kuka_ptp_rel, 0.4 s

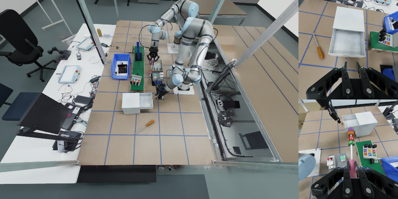R joints 132 -67 85 -133 -72 -36, 397 284 265, 7 49 -87, 99 -14 0, 20. L joints -20 -76 -133 -53 65 60, 355 636 184, 43 -3 -90, 13 -99 9, 35. Camera 461 1142 1032, -4 -49 -87, -100 0 5

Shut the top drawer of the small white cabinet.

R: GRIP(0.3)
L: PTP_REL {A1 1.35, A2 0.18, A3 -1.53, A4 2.37, A5 -1.53, A6 2.35}
L: GRIP(35.1)
